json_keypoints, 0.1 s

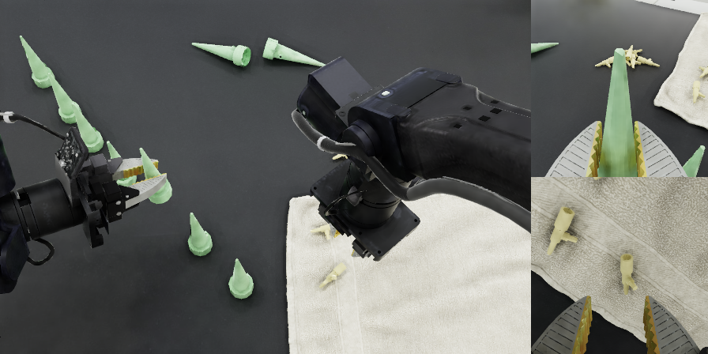R 242 -95 88, -2 9 -100, -78 -63 -4, 26. L 318 132 125, 43 -87 -24, -89 -46 6, 16. Camera -15 1 716, 48 0 -88, -4 -100 -2
{"right": {"points": [245.0, -106.4, 207.9, 260.1, -80.8, 89.4, 224.3, -109.6, 87.6]}, "left": {"points": [266.7, 236.4, 154.6, 302.2, 123.7, 126.5, 334.5, 140.4, 124.2]}}

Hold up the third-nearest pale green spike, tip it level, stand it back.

{"right": {"points": [264.3, -113.4, 201.6, 277.1, -81.5, 84.3, 247.0, -117.7, 80.7]}, "left": {"points": [257.9, 236.8, 126.1, 313.7, 134.7, 95.1, 330.3, 145.8, 94.6]}}
